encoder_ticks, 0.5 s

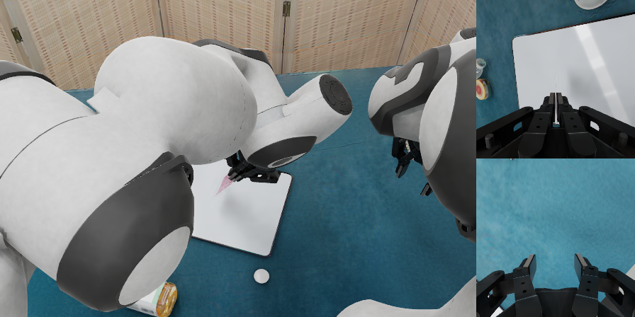R joints -41 -3 19 -147 3 143 -14, 416 -412 147, 0 1 -100, -81 -59 -1, 49. L joints -62 24 20 -116 27 128 -82, 477 -72 119, 25 43 -87, -36 -79 -50, 3. Camera -102 -31 875, 63 -5 -77, -8 -100 0
1585,2009,2269,380,2077,3674,1884,49,1337,2325,2277,731,2356,3508,1118,3

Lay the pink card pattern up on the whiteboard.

1584,2007,2268,375,2074,3680,1881,49,1265,2432,2313,771,2473,3410,1025,0
